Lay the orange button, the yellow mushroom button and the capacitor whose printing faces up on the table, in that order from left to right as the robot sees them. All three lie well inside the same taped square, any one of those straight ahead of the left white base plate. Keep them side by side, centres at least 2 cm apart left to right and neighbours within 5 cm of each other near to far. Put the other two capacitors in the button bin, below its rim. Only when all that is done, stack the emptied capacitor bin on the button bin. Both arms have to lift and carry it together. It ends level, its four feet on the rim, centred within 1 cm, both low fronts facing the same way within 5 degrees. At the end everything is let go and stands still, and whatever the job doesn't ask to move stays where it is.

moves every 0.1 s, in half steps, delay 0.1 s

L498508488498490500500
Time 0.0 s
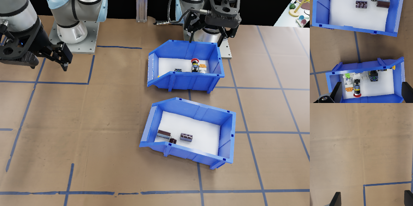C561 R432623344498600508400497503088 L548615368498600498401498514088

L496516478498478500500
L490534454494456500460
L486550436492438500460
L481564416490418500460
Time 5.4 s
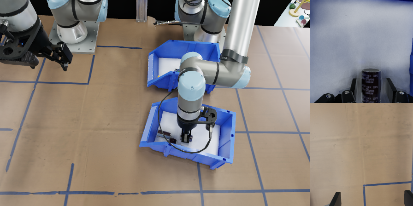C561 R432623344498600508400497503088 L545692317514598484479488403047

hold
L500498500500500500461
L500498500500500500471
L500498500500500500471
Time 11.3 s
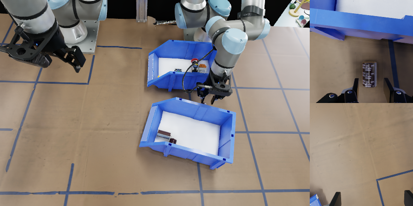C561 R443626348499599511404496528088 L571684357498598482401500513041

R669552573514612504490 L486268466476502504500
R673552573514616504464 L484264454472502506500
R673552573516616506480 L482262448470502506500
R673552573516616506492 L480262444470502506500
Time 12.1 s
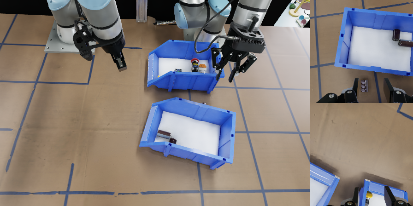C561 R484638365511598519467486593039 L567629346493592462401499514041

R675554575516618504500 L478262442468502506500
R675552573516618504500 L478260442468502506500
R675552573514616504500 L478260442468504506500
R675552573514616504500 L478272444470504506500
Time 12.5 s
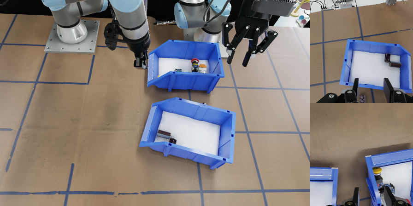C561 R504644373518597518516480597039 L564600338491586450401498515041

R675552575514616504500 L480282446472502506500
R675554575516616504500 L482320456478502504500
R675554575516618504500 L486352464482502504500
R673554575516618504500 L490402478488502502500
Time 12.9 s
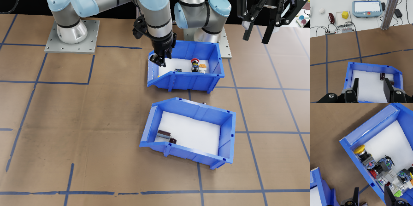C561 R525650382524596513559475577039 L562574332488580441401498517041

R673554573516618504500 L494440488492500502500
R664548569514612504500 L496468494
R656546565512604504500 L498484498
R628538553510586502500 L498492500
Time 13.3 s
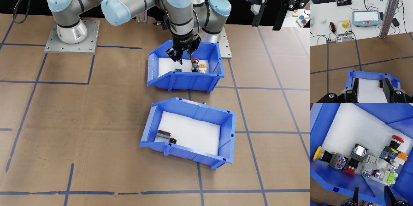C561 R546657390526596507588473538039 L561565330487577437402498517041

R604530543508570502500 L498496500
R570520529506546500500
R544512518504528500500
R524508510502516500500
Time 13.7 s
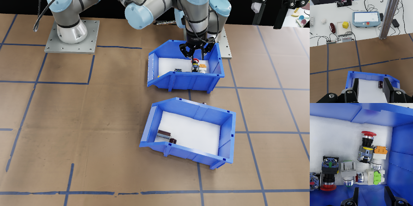C561 R559661396527596502596473508039 L561565330487577437401498517041

R512504504500508500500
R506502502
hold
hold
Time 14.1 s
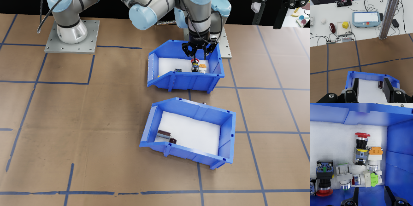C561 R561662397527596501596473503039 L561564330487577437401498517041

hold
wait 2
R506524502
R514546502
R526584506500498500500
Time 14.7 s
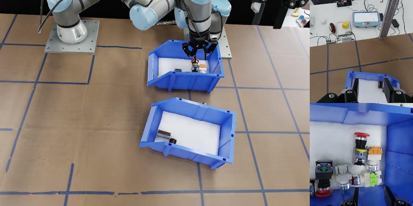C561 R562662396527596501596473503039 L561564330487577437401498517041

R534616508
R538624508500496500500
R538624510
R534602510
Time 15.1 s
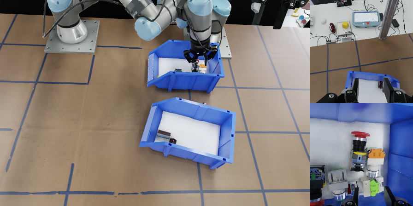C561 R565674397527596501596473504039 L561565330487577437401498517041

R528582508
R524566508
R522554506
R522544506
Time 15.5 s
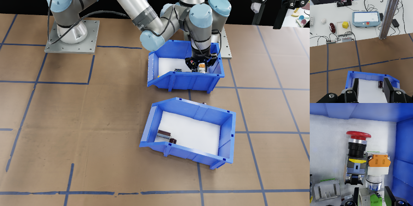C561 R569684398527596501596473505039 L561565330487577437401498517041

R520536506
R518532504
R516528504
R510520502
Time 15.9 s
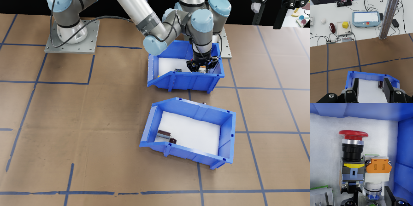C561 R572689399527596501596473505039 L561565330487577437401498517041

R506514502
R504508502
R502504502
hold
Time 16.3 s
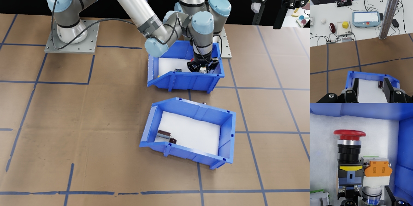C561 R573691399527596501596473505039 L561565330487577437401498517041

hold
hold
R500500500502500500461
R500500500502500500461
R500500500502500500461
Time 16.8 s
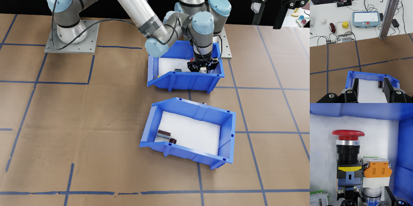C561 R573691399527596501596473505039 L561565330487577437401498517041

R498500498
R498500498500500500472
R498500498500500500472
R498500498500500500472
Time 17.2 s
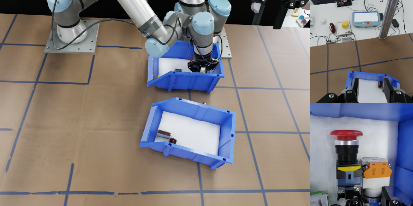C561 R573691399527596502596473505028 L561565330487577437401498517041

hold
R500478500
R500458500
R500424500
R502394500
R502352498
R504318498
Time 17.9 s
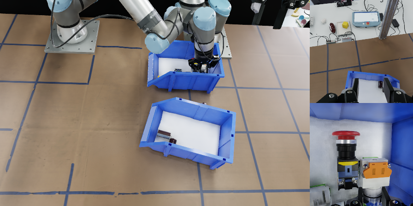C561 R573684399527596502596473505028 L561565330487577437401498517041

R526316464
R550322432498502500490
R579380387
R601434353
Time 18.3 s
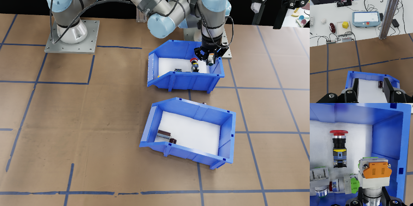C561 R575664395527596502596473505028 L561565330487577437401498517041

R617490329500504500490
R625522315
R627546313
R627560313500504500490
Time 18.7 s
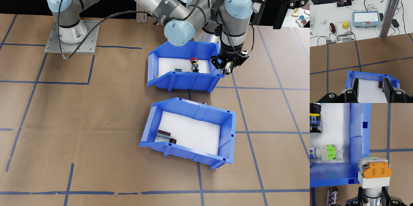C561 R589659376527596501596473503028 L561565330487577437401498517041

R609590341
R591616367
R561640410
R540656442
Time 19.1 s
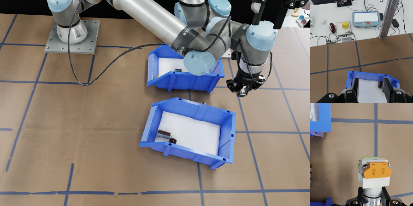C561 R602669356527596501596473502028 L561565330487577437401498517041

R522654468
R512650484
R506620494
R502598498
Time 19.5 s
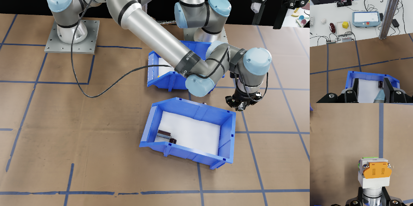C561 R606687350527596501596473502028 L561565330487577437401498517041

R502572500
R500554500
R500536502
R500524502
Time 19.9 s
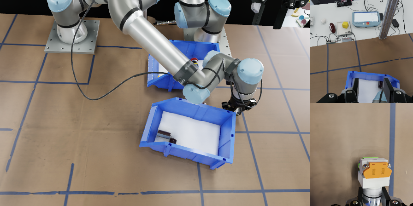C561 R606696350527596501596473502028 L561565330487577437401498517041

R502514502
R502508502
R502506502
hold
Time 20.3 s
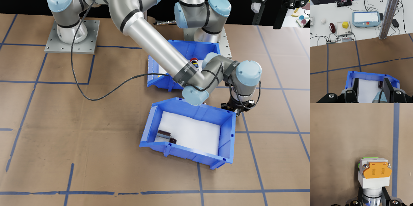C561 R606698350527596501596473502028 L561565330487577437401498517041

hold
hold
R500498502500502500514
R500498502500502500512
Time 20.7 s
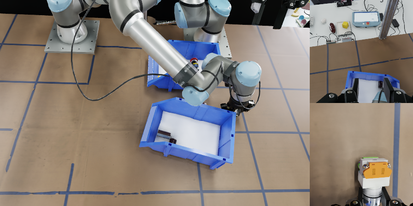C561 R606699350527596501596473502028 L561565330487577437401498517041

R500498502500502500512
R500498500500500500512
R500496498500500500511
R500494498
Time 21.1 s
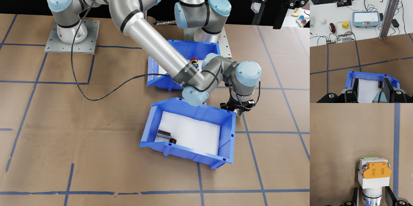C561 R606699350527596501596473501041 L561565330487577437401498517041

R500494498
R500496498
R500496498
hold
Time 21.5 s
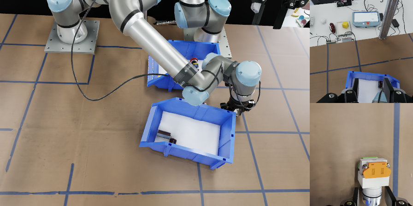C561 R606699350527596501596473501040 L561565330487577437401498517041

hold
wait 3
R494478500
R488454500
R470410504500502500493
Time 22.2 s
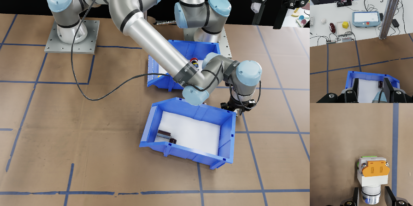C561 R606698350527596501596473501040 L561565330487577437401498517041

R454372508498506500493
R422352535496524496493
R396344557494542494490
R371358587490564490500
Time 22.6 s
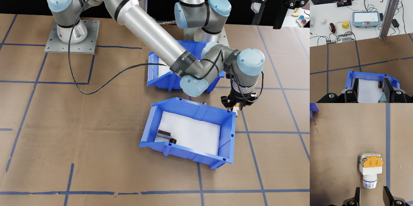C561 R601684351527596499596473498034 L561565330487577437401498517041

R351374609488580488500
R339392627486590486500
R329406639486598486500
R323420645484602484500
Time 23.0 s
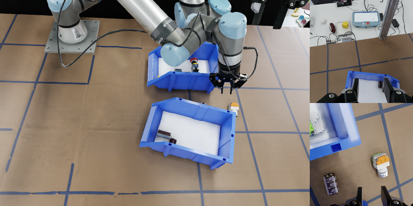C561 R585667362529595486590468471030 L561565330487577437401498517041

R319430647484604484500
R317444649484606482500
R313454651484608482500
R311468651482610482500
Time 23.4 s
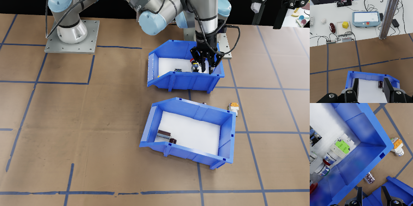C561 R563658380524591468568460439030 L561565330487577437401498517041

R311478653482610482500
R317488647482606482500
R325494639482602484500
R353498617486584486500
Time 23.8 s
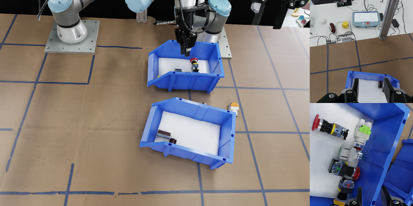C561 R541655398512587453531452418030 L561565330487577437401498517041

R381500595488568490500
R420502565492546492500
R450502540494528496500
R472502522498514498500
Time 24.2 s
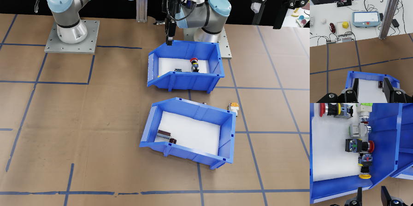C561 R526654410501584446503446416030 L561565330487577437401498517041

R486502512498506500500
R494502506
R496504504
R498504502
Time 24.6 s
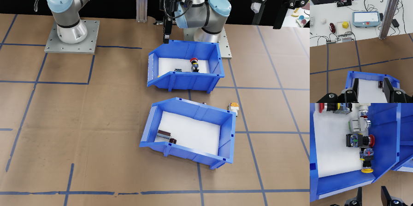C561 R524654411499584446499445416030 L561565330487577437401498517041

hold
hold
hold
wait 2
R502520486500500500515
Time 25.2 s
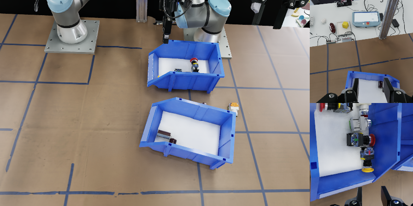C561 R523655412499584445499445416030 L561565330487577437401498517041

R502542472500502500515
R502574452502502500515
R500600434502502500515
R499620422502502500493
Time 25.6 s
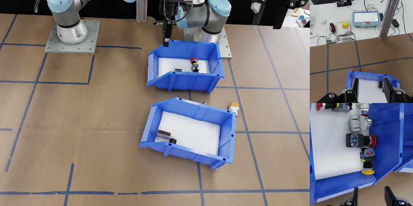C561 R524659409499584445499445416043 L561565330487577437401498517041

R499632414500502500488
R499626418500502500488
R497618424500502500488
R498594438
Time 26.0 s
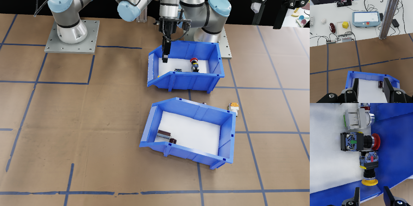C561 R524674399499584446499446416035 L561565330487577437401498517041

R498574450
R498558460
R498548468
R498542474
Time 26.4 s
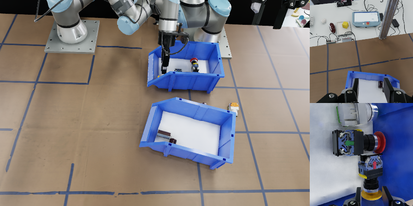C561 R524684393498584446498446416033 L561565330487577437401498517041

R498536476
R498532480
R498528482
R498520486
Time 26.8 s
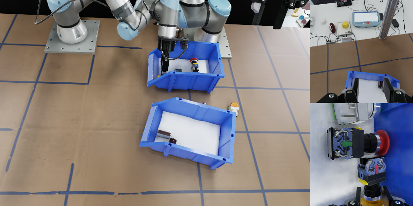C561 R524688390498584446498446416033 L561565330487577437401498517041

R498514490
R498508494
R500504496
hold
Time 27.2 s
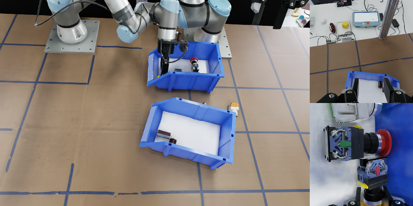C561 R524690389498584446498446416033 L561565330487577437401498517041

hold
R500500498500500500467
R500498498500500500467
R500498500500500500467
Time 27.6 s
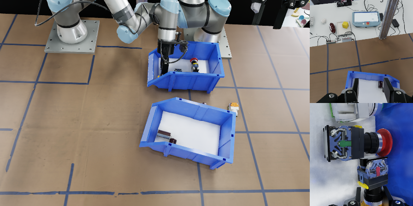C561 R524690389498584446498446416033 L561565330487577437401498517041

hold
R500500502500500500472
R500500502500500500472
R500484512500500500472
R500468522
R500442538
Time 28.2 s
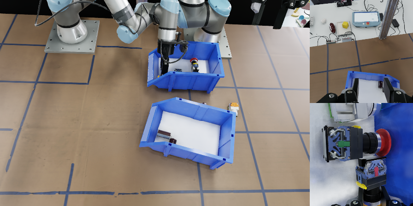C561 R524690389498584446498446416028 L561565330487577437401498517041

R502422550
R503390570
R503362588
R511336598
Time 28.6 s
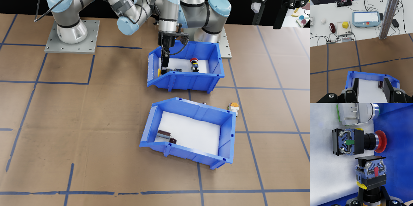C561 R524681394498584446498446416028 L561565330487577437401498517041

R517318602500502498490
R554346548504510498490
R592378493506516498490
R622428433510522496490
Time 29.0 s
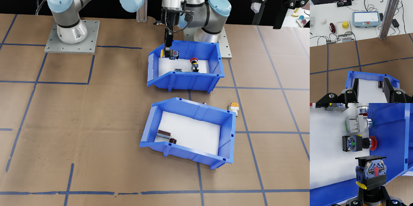C561 R527662405497584447497446416028 L561565330487577437401498517041

R641468389512524496490
R649500361512526496490
R653518345512528496490
R655526339512528498490
